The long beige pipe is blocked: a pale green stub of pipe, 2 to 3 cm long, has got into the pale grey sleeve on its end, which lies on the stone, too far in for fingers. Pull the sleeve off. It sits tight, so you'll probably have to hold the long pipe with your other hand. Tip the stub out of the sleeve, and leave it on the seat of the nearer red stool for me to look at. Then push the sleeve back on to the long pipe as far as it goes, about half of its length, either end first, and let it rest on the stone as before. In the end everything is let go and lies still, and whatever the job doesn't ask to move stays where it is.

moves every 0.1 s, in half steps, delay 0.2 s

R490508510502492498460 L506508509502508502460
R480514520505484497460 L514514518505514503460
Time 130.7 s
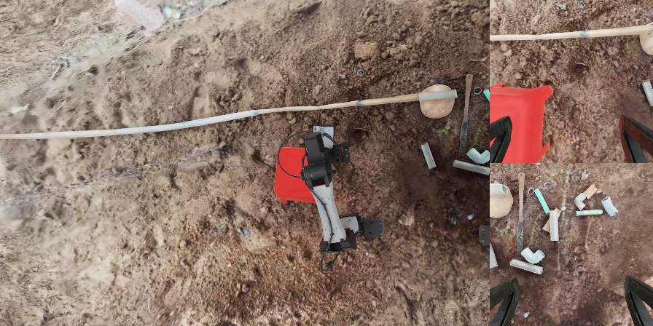C565 R575871301504587549600500492099 L417864315499585553600503498098

R461524540509472494477 L527530533509528504476
R447530549513462491495 L539538543511542506495
R432538559515450493500 L553548549513554505500
R425542562515444493500 L560550553515562505500
R420546567515438495500 L566556554515568503500
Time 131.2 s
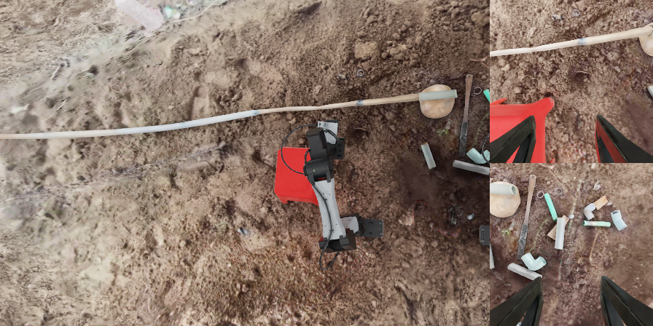C565 R569878311498584554599495511054 L420870323503581559599508484055

R418554570515436495500 L568562556513570502500
R418562570512434498500 L571568557512572500500
R415562566512434498500 L571568557512572500500
R414562568512432500500 L572568555514574497500
R413562566513430502500 L574566552513576495500
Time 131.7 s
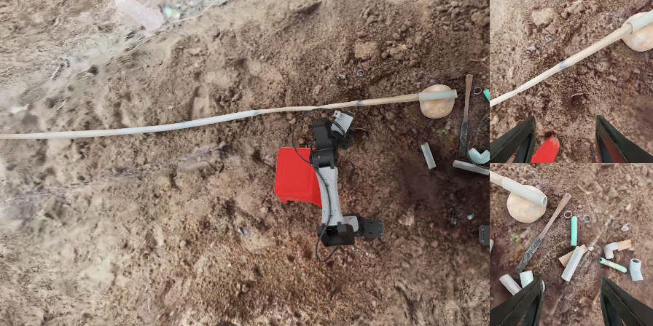C565 R556890329480578559587487547054 L429883337524575562586514450055

R415564566511430504500 L574568552513576493500
R415566566511428504500 L574568554515576491500
R414562568513428505500 L573562557516576491500
R414546579518426509500 L572550563520576488500
R417536582521426512500 L569542570524576485500
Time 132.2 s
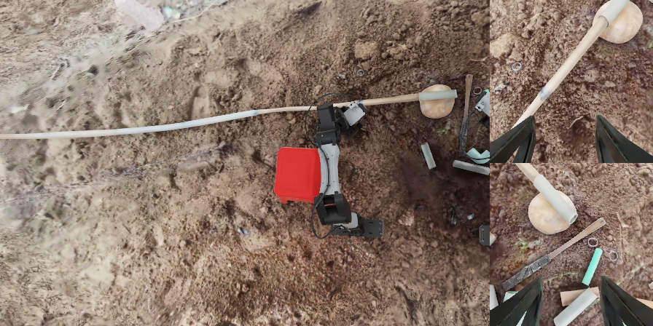C565 R542909345457577546561487578054 L438902349549573548559513420055

R419536584521426514500 L569546570523576483500
R425538572517432513500 L565546560521572484500
R429536565517436513500 L560542555521566484500
R440522555517446513500 L553526549521556484500
R449514549517454515500 L546518544521548484500
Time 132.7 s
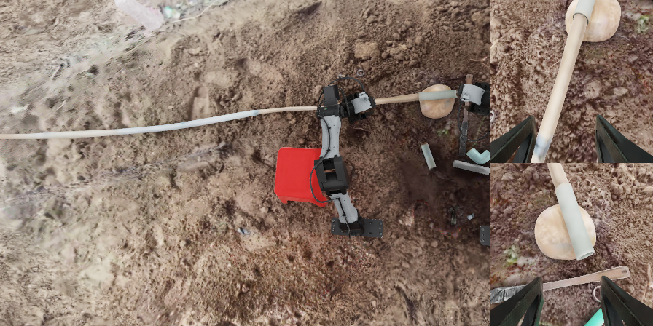C565 R529924361438574525525488596054 L446918363569568525523512403055

R460502537517466513500 L539508531518536486500
R469498529515474511500 L533502524516528487500
R475488517512484510500 L527492515512520489500
R480484514510490508500 L524488509510514490500
R482484510508492509500 L522486506508510490500
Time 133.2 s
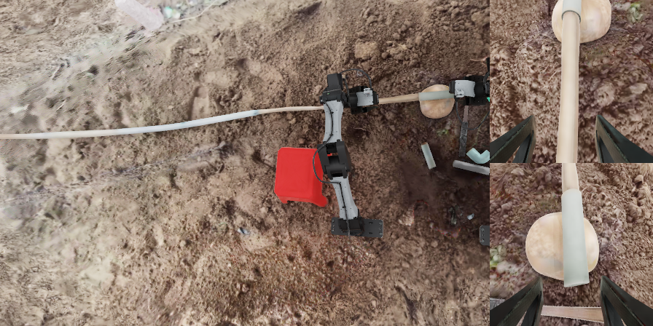C565 R523930368431571515506485599054 L449924369575564514504517402055

R484484511505494507500 L523488504506508491500
R485488509504496507500 L521488504504506491500
R485490507504496507500 L521490502504506491500
R487492505501498506500 L519492502502504491500
R491492504 L513496502501502494500
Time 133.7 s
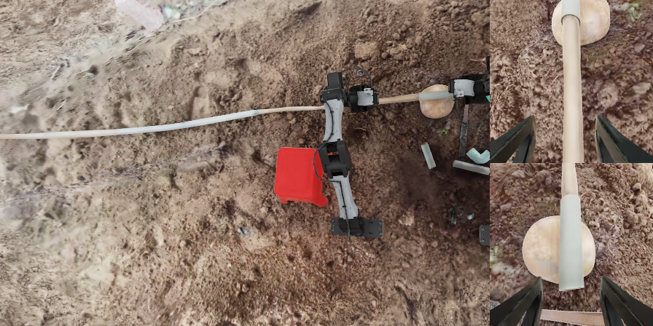C565 R522928369429569515504483598054 L451923369577563514501520402055

R496494503 L504498501
hold
hold
hold
hold
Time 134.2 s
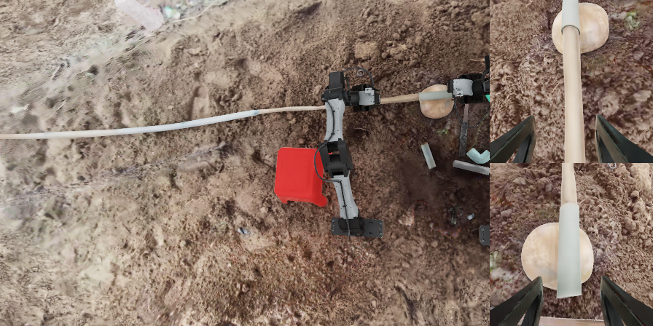C565 R521927369428568515503482598054 L452922369579560513501520402055

R480518504 L516514499
R456536507500504500500 L534530495
R440552504 L549544488496500503500
R437566490487504498500 L555550479490500502500
R457568488485506497500 L540540486490498502500
R476564493487508495500 L524536489491494504500
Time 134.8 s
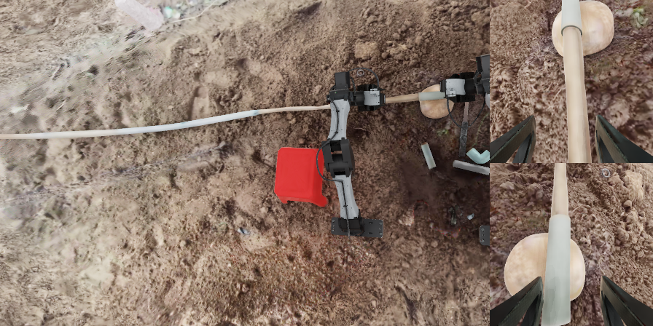C565 R510931373426565518503476597054 L461927370580559513498524403055

R492554491489508494500 L509534492491494504500
R498544492491506494500 L502536489489494504500
R502538489491504494500 L498532490491494504500
R504534491491504496500 L498530490491496506500
R506528491493504495500 L497528486491496506500
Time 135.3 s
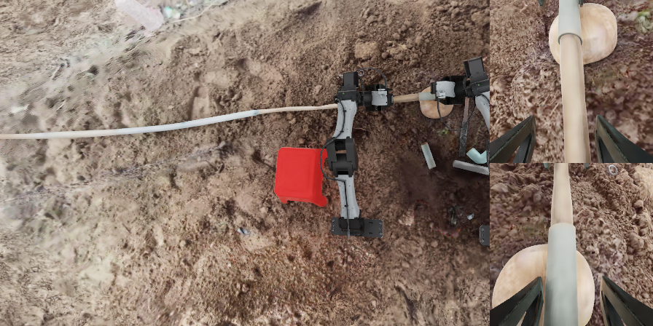C565 R507936373426565517504479598054 L463929370580558514499525403055

R505524493495504495500 L498524488491496506500
R504522491495502495500 L495524487491496506500
R506522491495502495500 L496522489491496506500
R504520491495502495500 L494522489491496506500
R503514493 L496518491493498505500
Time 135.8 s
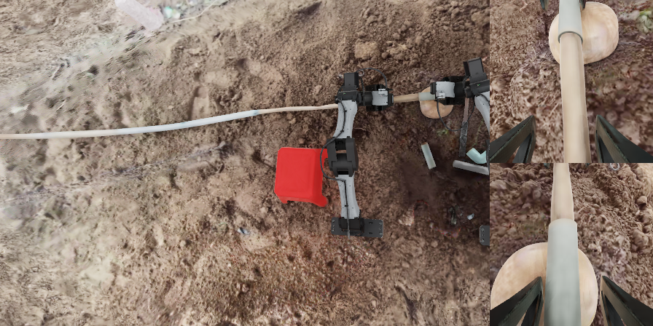C565 R507938373427566517505480598054 L463930370580559514500523403055

R501506496 L496514493
L499510494
L499506496
hold
hold
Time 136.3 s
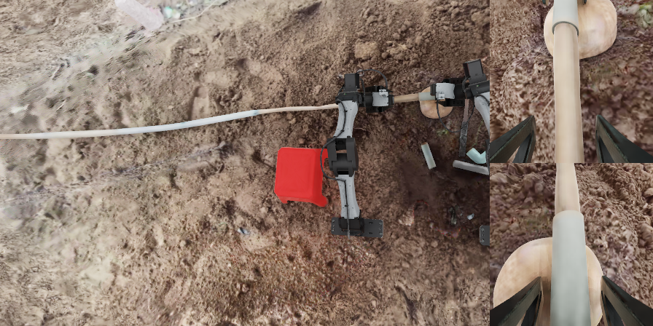C565 R508940372428568517506482598054 L463932369578561513500521402055

hold
hold
hold
R500500500500500500460 L500498502502500500460
R500500500500500500460 L500498502502500500460
R500496502502500500468 L500498500500500498466
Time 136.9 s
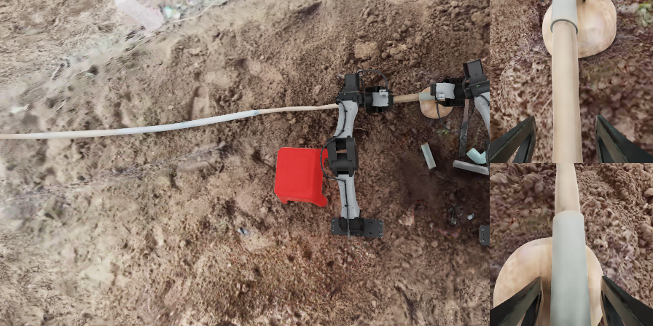C565 R507940371428568516506482598032 L463933369578561513500520402034

R502496500500500500470 L500498502502500500477
R502496500500500500470 L500498502502500500477
R500496500500500500470 L500496502502500500477
R500486498 L500486500
R501476496 L500476498
R500468498 L499470496
R499462496 L499464496
R500462498 L500464498
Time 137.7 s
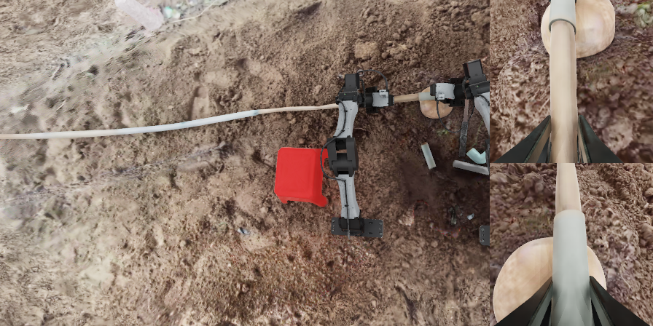C565 R507940371428568516506482598031 L463933369578562512500519402024

R500462498 L500464500
R500462500 L500464500
R500462500 L500464500
R500462500 L500464500
R500462500 L500464500
R499462506507500503490 L499466504506500499490
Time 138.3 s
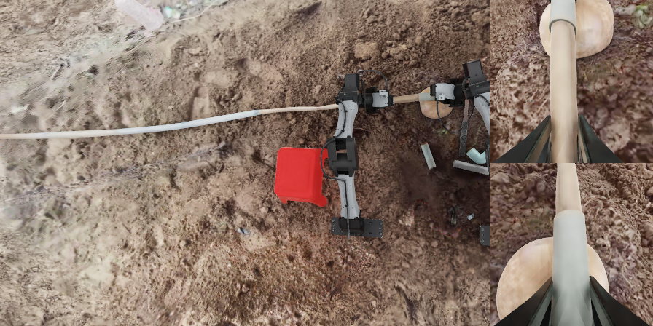C565 R508940370429569515505484599031 L463933368578562511500517401024

R500464510509500502490 L500466508508500498490
R500468510509500502490 L500470508508500498490
R500476508507500503490 L500478508506500499490
R500486508 L499488506
R499496504 L499494506
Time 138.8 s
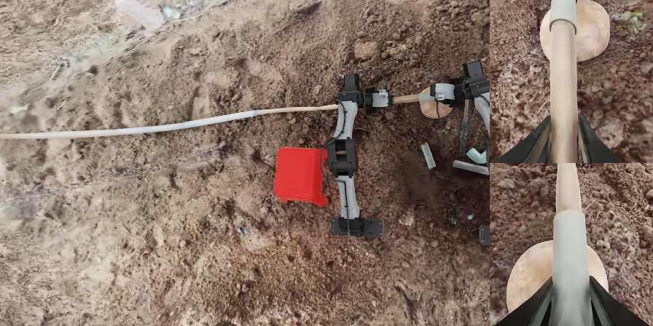C565 R508936370429569516506483598031 L463929367578561512501518402024

R497496505 L499496504
R497496505 L499496504
R497496505 L499496504
R497496505 L499496504
R497496505 L499496504
R496498503 L499498504
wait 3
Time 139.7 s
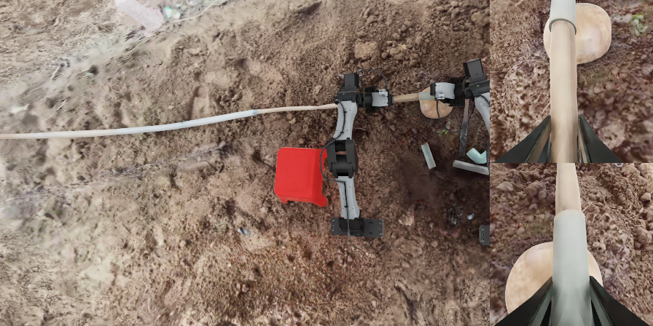C565 R508935370429568517506482598031 L463929368578561512501519402024

R538512509498508490490 L467508509502494508490
R580522514494518481490 L436514515501488516490
R605528516493524473490 L418518517500484522490
R633534522491532467490 L396522521502480528490
R639532523494530469490 L402520522503482526490
R647532521496530468490 L409520522503482524490
R651526521498526470490 L427516521504486520490
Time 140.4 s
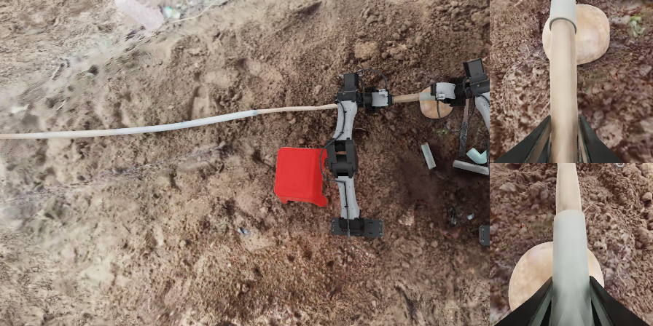C565 R511935370430569516507484599031 L462928368577562513501519402024

R622520510501516475490 L459512510502492512490
R591514498501506484490 L493510497497498505490
R556506485500494492490 L524504489495504497490
R528502478500488500490 L540500486496506493490
R514494481503486504490 L548498484496508489490
